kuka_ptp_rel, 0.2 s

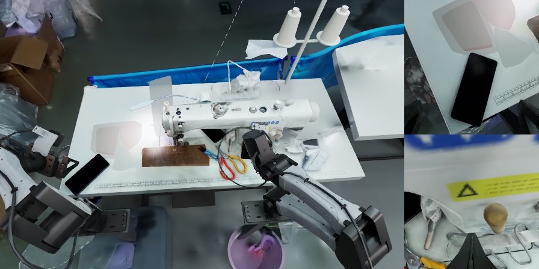R joints 29 44 19 -22 27 26, 239 -264 98, 76 -9 -65, -12 -99 -1, 0. L joints 51 64 53 -72 31 73, 185 400 162, 48 -23 -84, -42 -91 1, 98. Camera -154 -46 851, 50 -3 -86, -7 -100 0

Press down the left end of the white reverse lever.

R: PTP_REL {A1 0.36, A2 -0.07, A3 0.01, A4 0.07, A5 0.40, A6 0.12}
L: GRIP(98.2)
